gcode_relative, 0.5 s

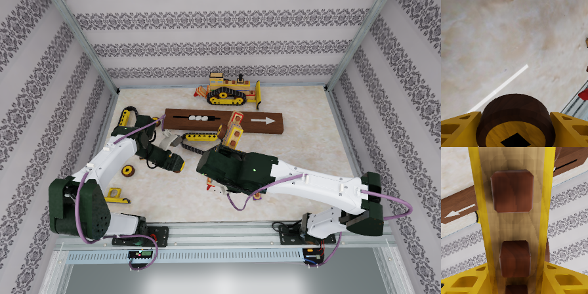R 220 -19 253, 79 9 -60, 17 92 35, 31. L 234 172 120, -2 -58 -81, -45 -72 52, 51. Camera -102 2 848, 49 1 -87, -1 -100 -1

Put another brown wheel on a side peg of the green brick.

T1 G91 G1 X0.0 Y0.0 Z0.0 A0.0 B0.0 C0.0 S0.0
T2 G91 G1 X1.4 Y-25.3 Z24.0 A-7.1 B-11.5 C-12.5 S10.2
